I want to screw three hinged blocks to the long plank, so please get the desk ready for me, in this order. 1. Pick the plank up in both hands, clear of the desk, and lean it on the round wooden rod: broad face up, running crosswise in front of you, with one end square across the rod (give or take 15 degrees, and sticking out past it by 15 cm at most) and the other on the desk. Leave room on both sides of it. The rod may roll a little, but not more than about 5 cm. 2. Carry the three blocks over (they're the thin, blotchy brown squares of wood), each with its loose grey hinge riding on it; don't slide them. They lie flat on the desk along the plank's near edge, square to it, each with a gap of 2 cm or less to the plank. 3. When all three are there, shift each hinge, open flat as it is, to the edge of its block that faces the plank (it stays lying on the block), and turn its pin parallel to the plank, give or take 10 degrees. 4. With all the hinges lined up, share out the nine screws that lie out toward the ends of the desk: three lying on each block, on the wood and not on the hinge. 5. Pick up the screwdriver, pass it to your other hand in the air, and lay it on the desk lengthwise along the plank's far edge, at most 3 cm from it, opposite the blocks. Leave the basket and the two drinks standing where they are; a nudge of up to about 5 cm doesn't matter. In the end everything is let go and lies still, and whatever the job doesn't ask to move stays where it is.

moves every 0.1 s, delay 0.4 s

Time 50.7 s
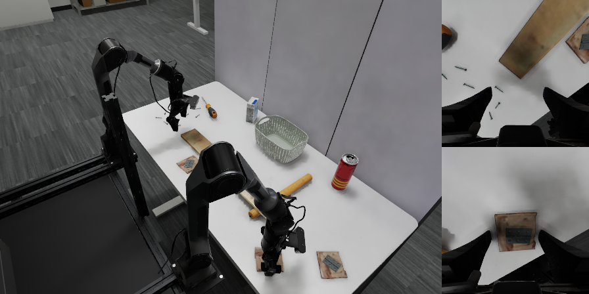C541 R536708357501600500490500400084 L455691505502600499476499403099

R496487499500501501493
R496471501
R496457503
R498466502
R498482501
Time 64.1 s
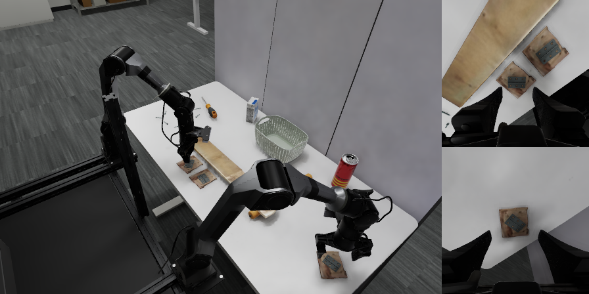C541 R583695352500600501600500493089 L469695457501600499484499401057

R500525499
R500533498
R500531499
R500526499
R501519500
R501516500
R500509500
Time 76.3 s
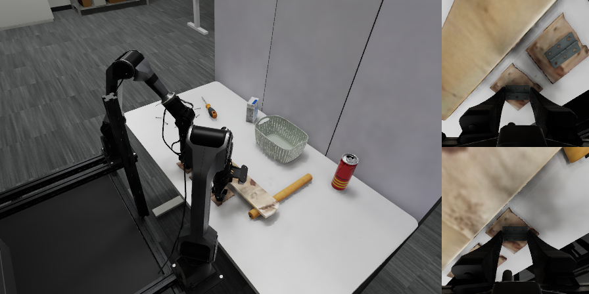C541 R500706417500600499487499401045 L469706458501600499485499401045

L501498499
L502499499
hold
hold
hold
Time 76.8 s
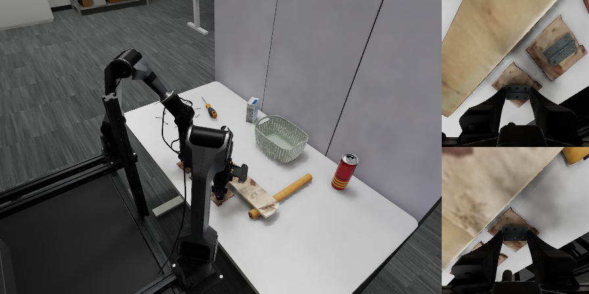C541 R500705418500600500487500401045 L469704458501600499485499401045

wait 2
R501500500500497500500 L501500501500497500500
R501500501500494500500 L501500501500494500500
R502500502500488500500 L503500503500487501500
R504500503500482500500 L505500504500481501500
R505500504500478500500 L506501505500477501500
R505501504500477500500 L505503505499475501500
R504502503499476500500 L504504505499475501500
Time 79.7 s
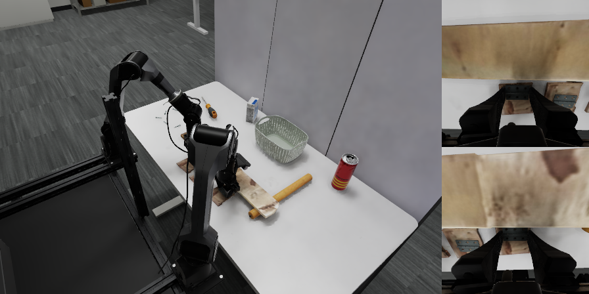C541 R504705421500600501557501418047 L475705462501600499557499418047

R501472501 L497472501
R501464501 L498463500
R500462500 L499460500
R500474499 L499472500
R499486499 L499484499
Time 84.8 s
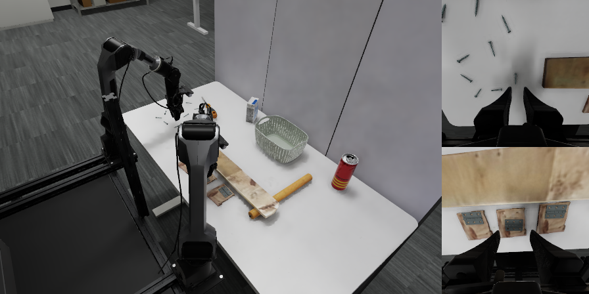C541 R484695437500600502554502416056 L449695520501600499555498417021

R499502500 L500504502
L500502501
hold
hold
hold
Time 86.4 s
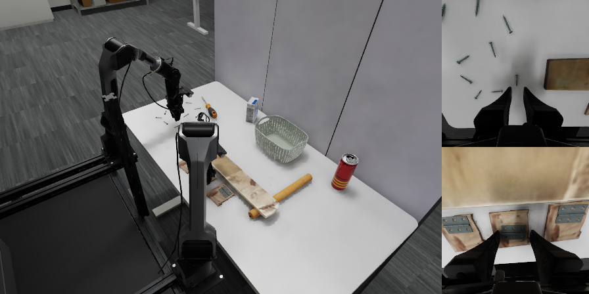C541 R483705436500600499554500416056 L449696521501600499556498417021

R501508497500500500484
R501509496499500500491
R501509496499500500495
R501504496499500500495
R501500497499500500495
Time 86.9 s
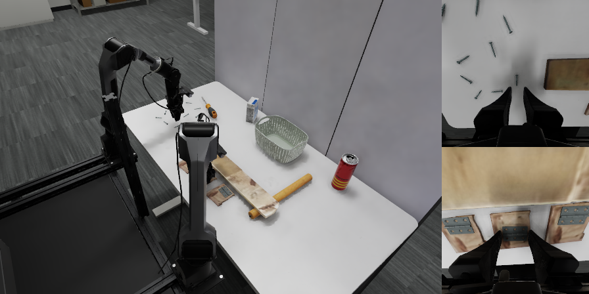C541 R483706437500600501554501416047 L449696521501600499556498417021

R501496497499500500505
R501492497
R501493498
R501493498
R501493499
R501493499
R501493500
R501493500
R500494501
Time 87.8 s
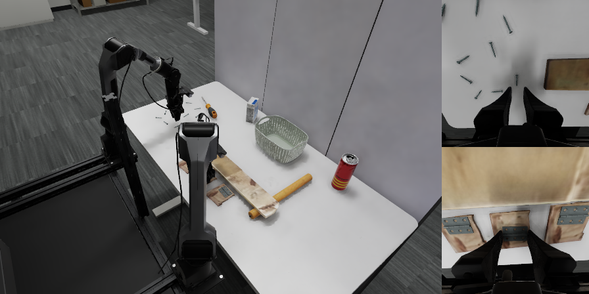C541 R483706437500600500554500416045 L449696521501600499556498417021

R500495502
R500497502
hold
hold
hold
hold
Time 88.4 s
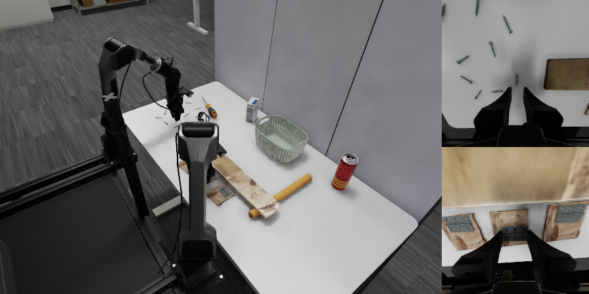C541 R483704436500600500554500416045 L449696521501600499556498417021

R505500504500499500500
R510500509501497500500
R514501512500496500500
R516503512499495500500
R511507506498496500500
R506508501
R502509498
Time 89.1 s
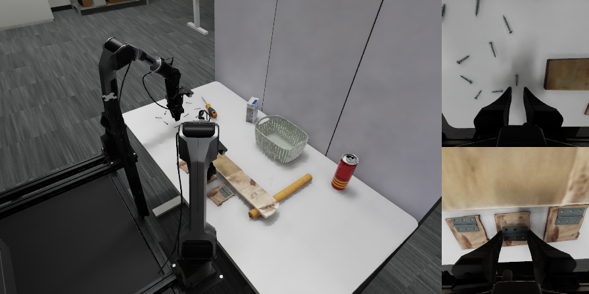C541 R484703439500600502555502416045 L449696521501600499556498417021

R501510498
R500511499
R500513499
R501511499
R501509499
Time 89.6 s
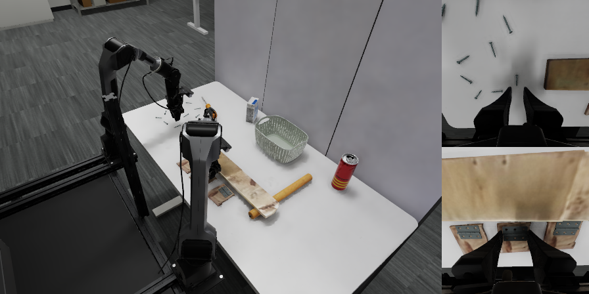C541 R488703441500600502557502418045 L449696521501600499556498417021

R500508499500500500514
R500507500500500500511
R501503499500500500506
R501497498
R500484498
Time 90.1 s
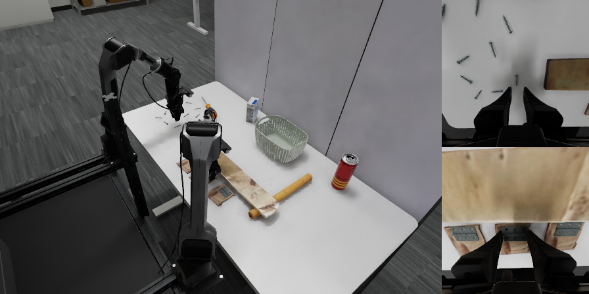C541 R488705441500600500557500418047 L449696521501600499556498417021

R500472498
R500463499
R500459500
R500471499
R500483498
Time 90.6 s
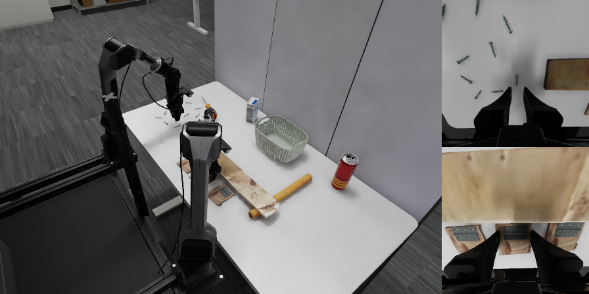C541 R488704441500600501557501418056 L449696521501600499556498417021

R500493498
R500496499
R500496500
R500496500
R500496500
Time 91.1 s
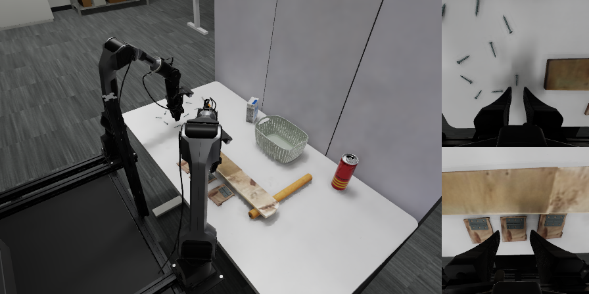C541 R488693441500600501557501418056 L449696521501600499556498417021

R500497500
R500498500
hold
hold
hold
L500506500501501500500
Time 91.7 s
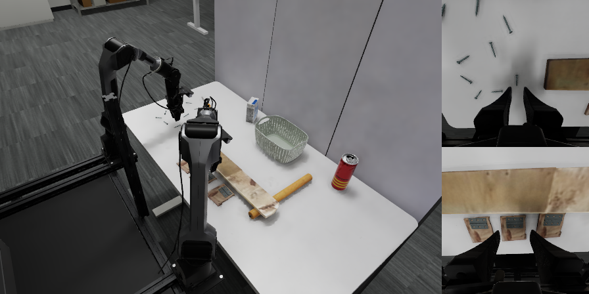C541 R488693441500600501558501418056 L449696521501600499556498417021

L500513500501502500500
L500522500500503501500
L500528500500504501500
R504500494 L499526500500503501500
R509500489 L499521500
R518502478 L499514499
R525504471 L499511499
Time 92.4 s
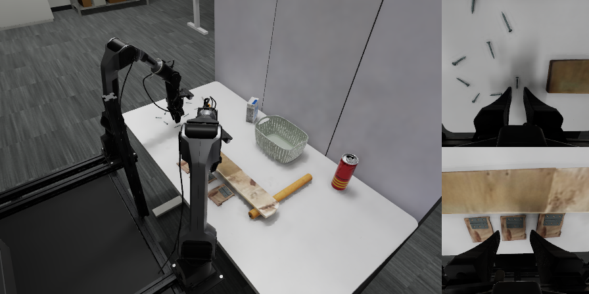C541 R488692441500600501558501418056 L449700521501600499555498416021

R523505474 L499508499
R523504474 L499507499
R525504472 L499507499
R522504474 L499508499
R524504473 L499507499
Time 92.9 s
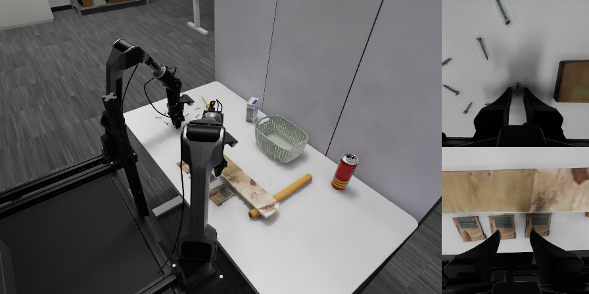C541 R494691433500600499558500418056 L448707521501600499554499416021

R525504472 L499506499
R523504474 L499506499
R524504473 L499506499501501500479
R525504471 L499505499501501500479
R523504473 L498505497500501501492
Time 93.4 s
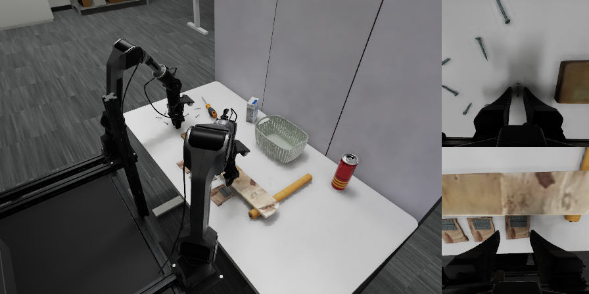C541 R503692423500600500558500418056 L448707521501600499554499416021

R523504472 L498505496
R525504471 L498505496
R522504474 L498505496
R523504473 L498502496
R525504471500500499500 L498498496
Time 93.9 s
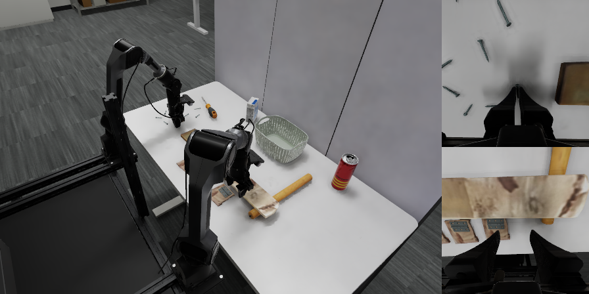C541 R514692410499600500558500418056 L449707522502600500554499416005

R523504473 L498496496
R523504472 L498487495
R522504473 L499480494
R521504475 L500476495
R515503482 L501479498
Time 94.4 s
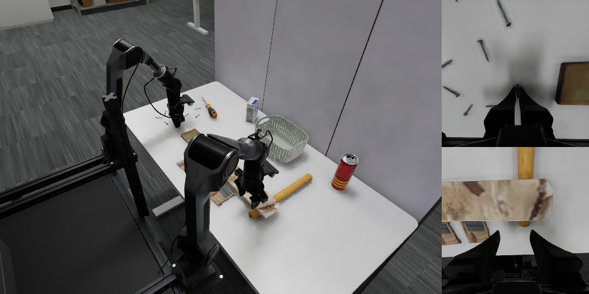C541 R524692398499600500557501418056 L449707522502600500554499416005

R512503486 L502479500
R510503487 L503480501
R509504488 L503480501
R508504489 L503482502
R507504491 L502483502
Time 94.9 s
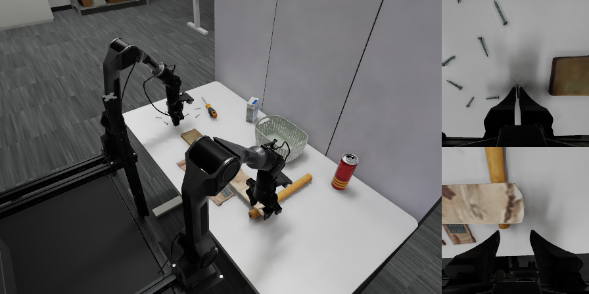C541 R532692389499600500557501418056 L448703520501600499553499415005

R506504492 L502484502
R505504493 L503485502
R505504493 L503485502
R505504494 L503486502
R503504497 L502488502
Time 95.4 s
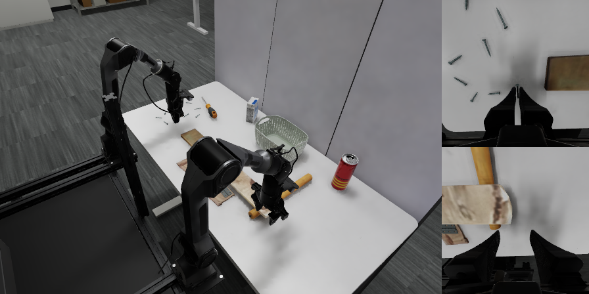C541 R536692384499600500558501418056 L448699519501600498553498415005

R501503499 L502490502
R500503500 L502491502
R500504500 L502491502
R500504500 L502491502
R501503500 L502493502
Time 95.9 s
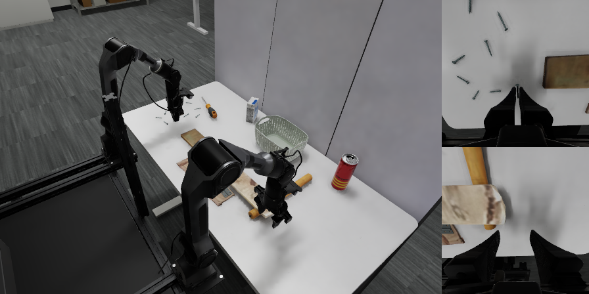C541 R538692382499600500558501418056 L449696519501600498553498416005

R500503500 L501496502
R500503500 L500498501
R499502500
hold
hold
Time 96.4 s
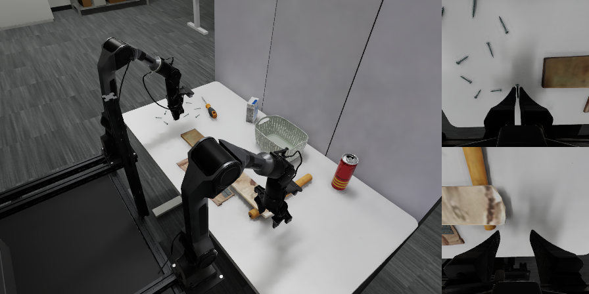C541 R538692382500600501558501418056 L449695520501600499553499415005

hold
L502500492
L504500484
L505501471499499500496
L505503461
L504504462
L505504461499498500496
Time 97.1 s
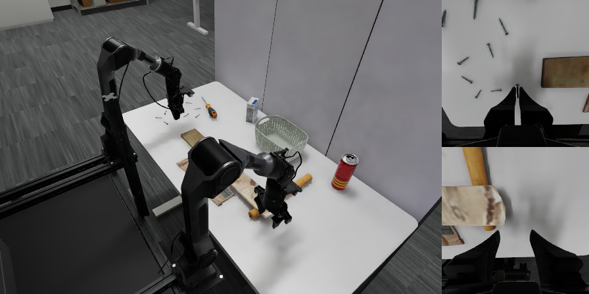C541 R538692382500600501558501418056 L450694519502600500553499415005

L506504461
L507504463
L507503462500497500496
L507503461500497500496
L506503464
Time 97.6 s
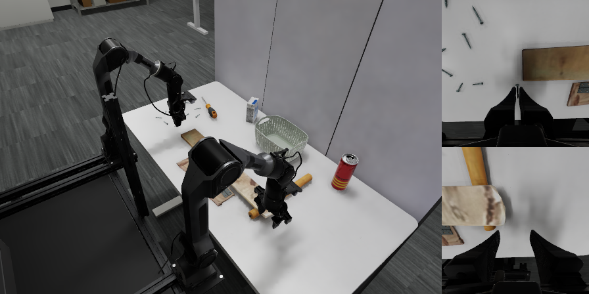C541 R538692382500600501558501418056 L453693504501600499554499416005

L506503462500498499496
L506503460500498499496
L505503463
L506503463499497500496
L506503462499497500496
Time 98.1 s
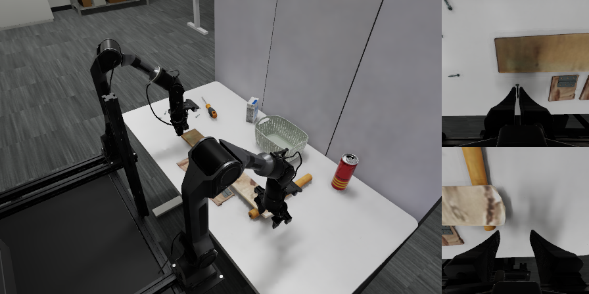C541 R538692382500600501558501418056 L457693488501600499555499417005

L507504464
L508507463
L509511462500498500496
L509512467
L507522480
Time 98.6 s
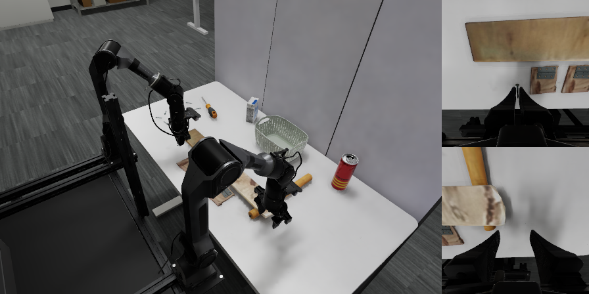C541 R538692382500600501558501418056 L459693472501600499557498418005

L505532491
L502532498
L497528500
L495521501
L495517501
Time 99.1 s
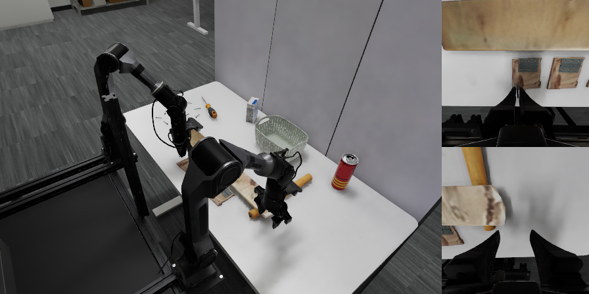C541 R538692382500600501558501418056 L462697460502600499559498419005

L495512501
L495508501
L495506501500499502514
L495506501500499502508
L495501501
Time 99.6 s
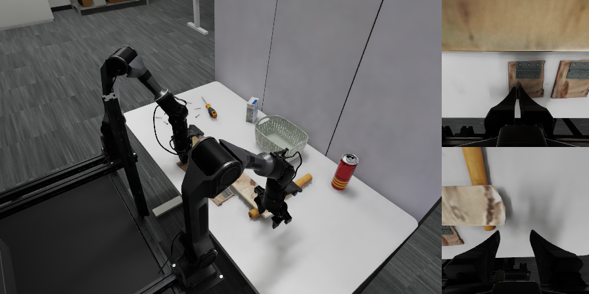C541 R538692382500600501558501418056 L463704459503600499559498419005

L496497501
L496485501
L498474500
L500466500
L500464500
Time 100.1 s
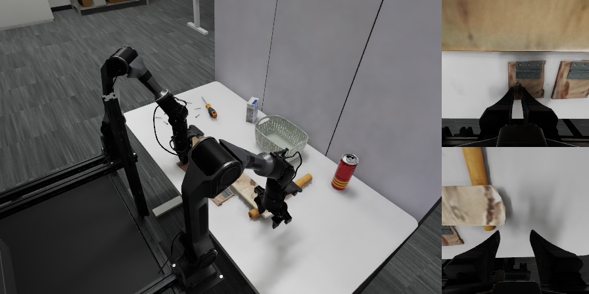C541 R538692382500600501558501418056 L463705459503600499559498419013

L498477499
L497490499
L497498499
L499500499
hold
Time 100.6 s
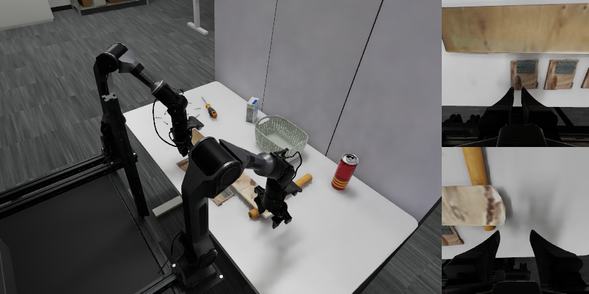C541 R538692382500600501558501418056 L463693460503600500559498419013

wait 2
L502500501
L509500510500498500500
L519500524500495500500
L528501540500492501500
L532503556500490502500
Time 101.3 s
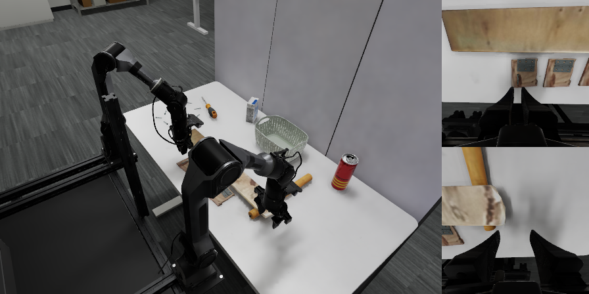C541 R538692382500600501558501418056 L463692460502600500559499419013

L532504570500488502500
L528506583500487502500
L520507594500486502500
L510509601500486502500
L499510603500487502500
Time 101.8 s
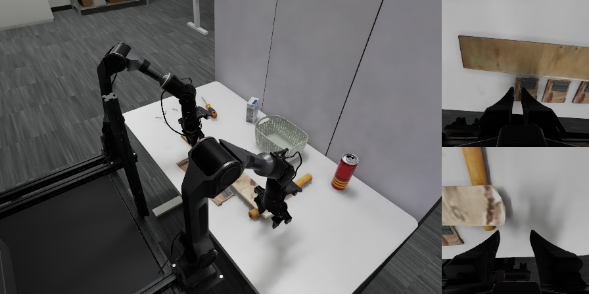C541 R538692382500600501558501418056 L473690474503600500567498426013

L489510600500488501500
L480510591500489501500
L476510577500490501500
L477509559499493501500
L482508538499495501500
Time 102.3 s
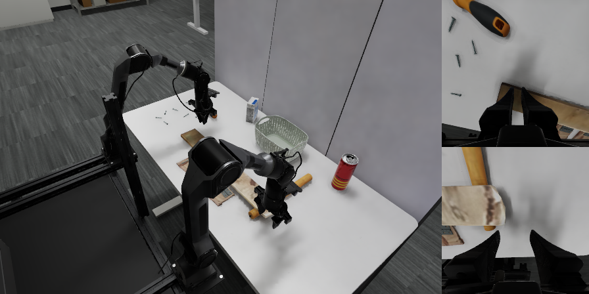C541 R538692382500600501558501418056 L480692514503600501581499441013

L490506518
L496505506
L499504501
L499504500
L499505500
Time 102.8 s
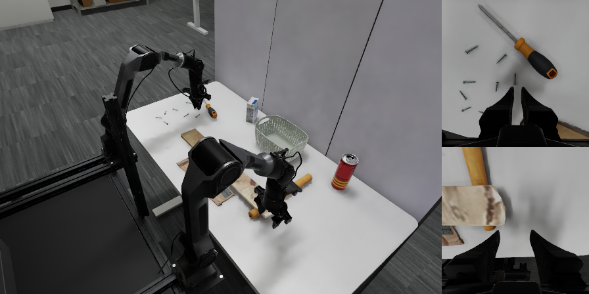C541 R538692382500600501558501418056 L472694541502600502588499452013

L499505500
L499504500
L499502500
hold
hold
hold
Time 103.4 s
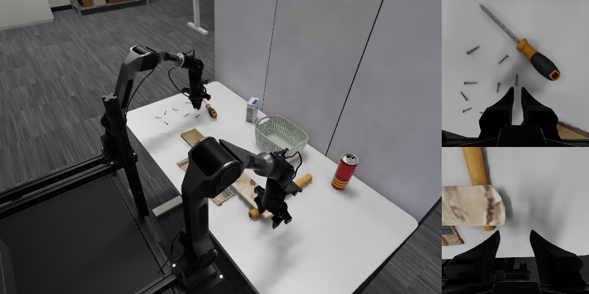C541 R538692382500600501558501418056 L471695542502600501588499452013

L501509501500500500508
L501517502500500500508
L501526502500500500505
L501531502
L500528501
L499524500
L498518499
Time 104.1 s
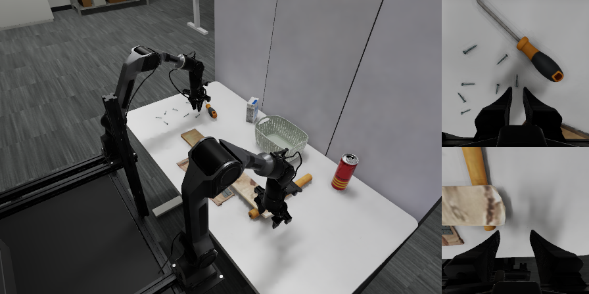C541 R538692382500600501558501418056 L471698542501600500588499452020

L498516499
L498510499
L498507499
L498506499500499500479
L498506499500499500479
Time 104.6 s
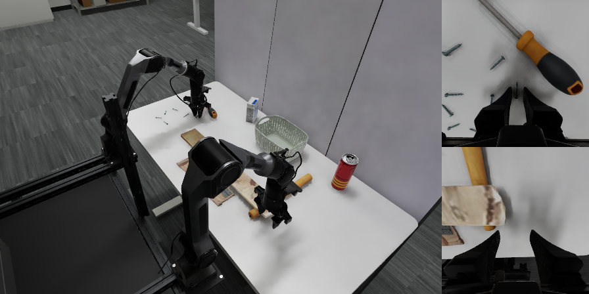C541 R538692382500600501558501418056 L472707542501600500588499452020

L498507498499499500492
L498507498
L498502498
L498497497
L498484496
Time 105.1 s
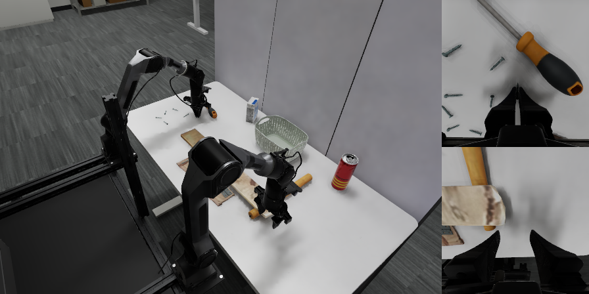C541 R538692382500600501558501418056 L472707542502600501588499452004

L498472495
L499461495
L500454496
L501464499
L502476500
L502486500
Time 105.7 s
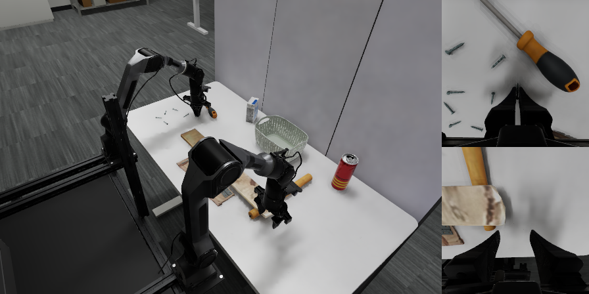C541 R538692382500600501558501418056 L471706542501600500588499453004

L502488501
L502488501
L502488501
L502490501
L502494501
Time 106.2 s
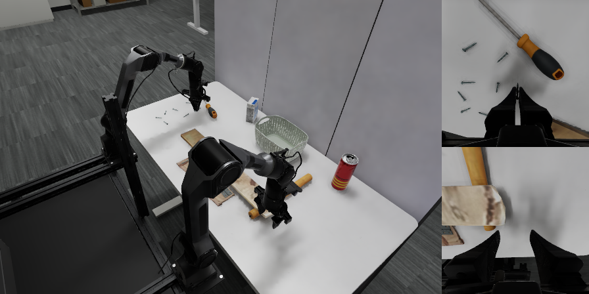C541 R538692382500600501558501418056 L471697541501600499588499453004

L501498500
hold
hold
hold
hold
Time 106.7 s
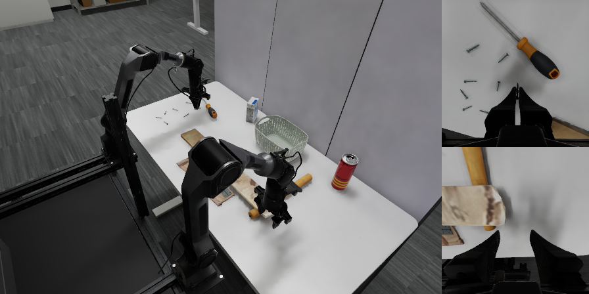C541 R538692382500600501558501418056 L471694541502600500588498453004

L499500492500502500497
L498500483500503500497
L497502469500505501497
L496504461500506501497
L496505462501506500497
L496505462501506500497
L496504461501506500497
L496504463501506500497
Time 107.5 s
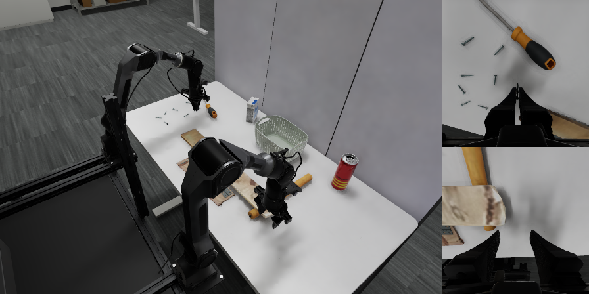C541 R538692382500600501558501418056 L471693534501600499587499450004

L496504462501506500497
L496504462501506500497
L495504464501506500497
L495504463501507500497
L495504461501507500497
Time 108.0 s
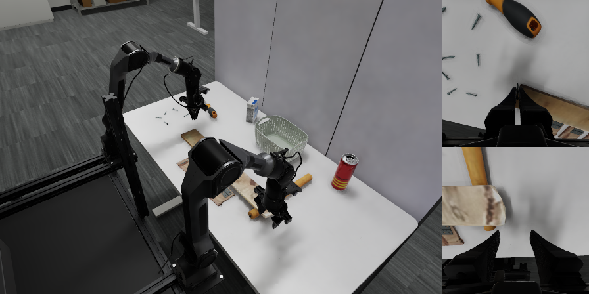C541 R538692382500600501558501418056 L470693517501600499582498443004

L495504463501506500497
L495504462501506500497
L495504461501506500497
L495504463501506500497
L495504462500506500497
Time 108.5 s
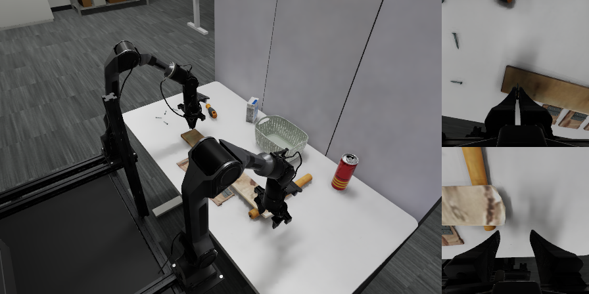C541 R538692382500600501558501418056 L469693500501600499577498436004

L495504461501507500497
L495504463501506500497
L495504462501506500497
L495504461501506500497
L495504463501506500497
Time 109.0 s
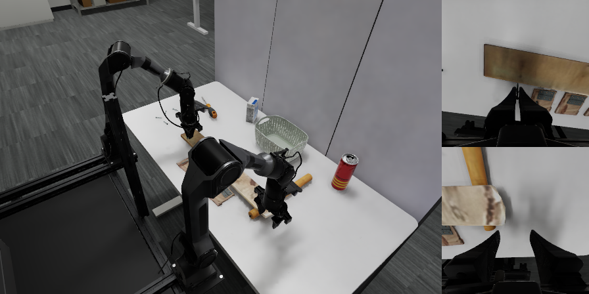C541 R538692382500600501558501418056 L467693483501600499571498429004

L495505463500506500497
L494507462500506500497
L495507464501506500497
L495522476501504501497
L496536488501503501497
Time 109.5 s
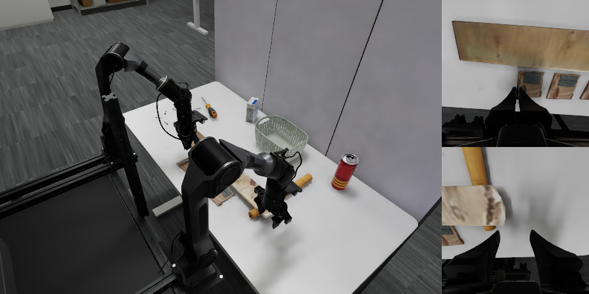C541 R538692382500600501558501418056 L466693466501600499564498423004

L497538497
L496532501
L496524502
L496520502
L496514503
